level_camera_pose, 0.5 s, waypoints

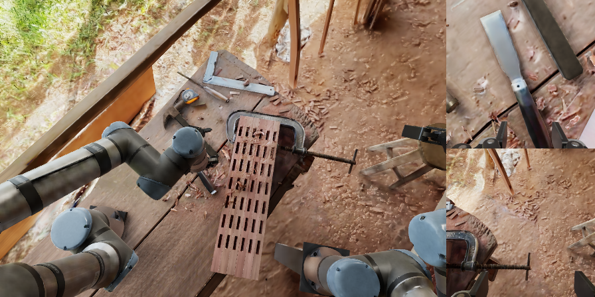R 480 599 214, 8 89 45, 98 1 -19, 87. L -85 915 195, 0 100 0, 98 0 19, 49. Camera 1013, 0 96 28, 100 0 0
R620650304508589545598501481087 L479729299500600500598500519049

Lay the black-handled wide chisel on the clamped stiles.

R620650304508589545598501481088 L479748298500600500583500555050
